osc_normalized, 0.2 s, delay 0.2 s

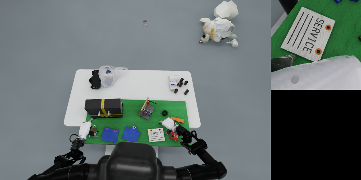R 332 -241 75, -22 50 -84, 86 51 8, 86, tips -57 92 190, -57 193 200, -63 120 151, -83 124 141, -103 129 132. L 315 281 163, 40 -65 -64, 92 27 29, 91, tips 33 88 185, 33 209 191, 43 126 146, 64 131 139, 85 135 132. Camera 34 -18 1286, 47 1 -88, 4 -100 1

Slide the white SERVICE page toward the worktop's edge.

[0.001, 0.006, 0.001, 0.011, -0.002, -0.004, -0.81, 0.000, 0.000, 0.000, 0.000, 0.000, 0.000, 0.000, 0.000, 0.000, 0.000, 0.000, 0.000, 0.000, 0.000, 0.000, 0.000, 0.000, 0.000, 0.000, 0.000, 0.000, -1.00, 0.000, 0.000, 0.000, 0.000, 0.000, 0.000, 0.000, 0.000, 0.000, 0.000, 0.000, 0.000, 0.000, 0.000, 0.000]
